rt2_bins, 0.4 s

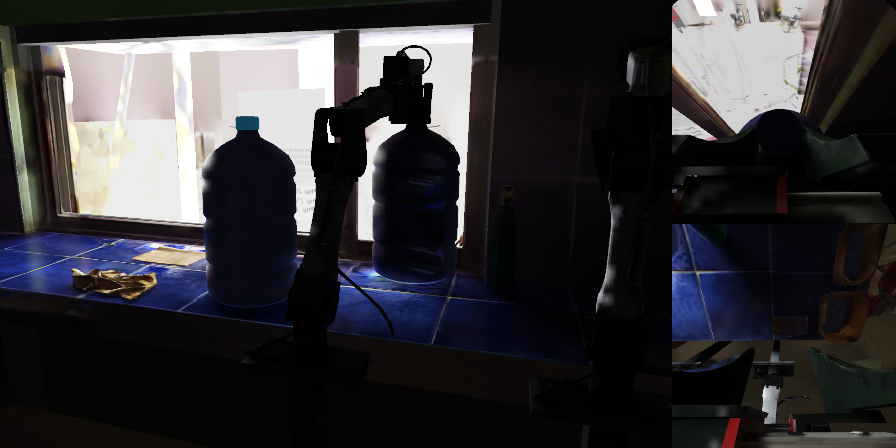R 275 -294 327, 49 -1 -87, 0 -100 1, 87. L 581 161 443, 99 -15 -5, -15 -99 1, 57. Camera -852 -73 475, 93 30 -22, 31 -95 0

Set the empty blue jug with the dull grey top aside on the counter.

0 128 128 128 128 128 128 0 112 124 128 128 130 127 207
